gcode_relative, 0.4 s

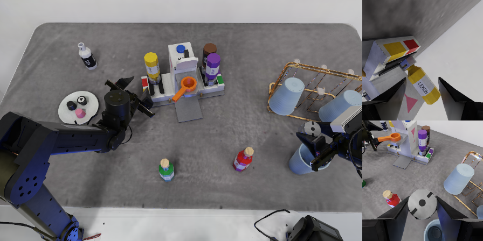R 233 -289 223, 64 46 -62, 58 -81 0, 39. L 450 151 101, 93 -16 -33, 34 73 60, 54. Camera -1 -3 726, 46 2 -89, 2 -100 -1

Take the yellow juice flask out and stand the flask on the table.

T1 G91 G1 X0.0 Y0.0 Z0.0 A0.0 B0.0 C0.0 S0.0
T2 G91 G1 X7.0 Y-18.0 Z0.4 A-30.3 B-6.0 C1.7 S52.6
